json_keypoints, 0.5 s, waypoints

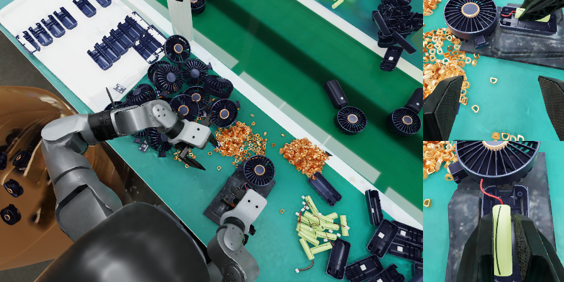R 228 -19 49, 69 20 -69, 16 -98 -13, 15. L 234 112 100, 20 -74 -65, -96 -27 2, 64. Camera 117 -10 708, 23 23 -95, 70 -72 0
{"right": {"points": [145.8, -43.3, 132.6, 225.8, -1.8, 51.5, 231.2, -35.6, 46.9]}, "left": {"points": [211.0, 200.5, 177.7, 193.8, 100.7, 100.6, 275.1, 123.5, 99.2]}}

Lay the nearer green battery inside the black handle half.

{"right": {"points": [145.3, -43.4, 123.5, 225.9, -9.2, 40.8, 229.0, -28.8, 38.2]}, "left": {"points": [210.7, 200.4, 177.7, 193.3, 100.4, 100.7, 275.6, 123.7, 99.3]}}
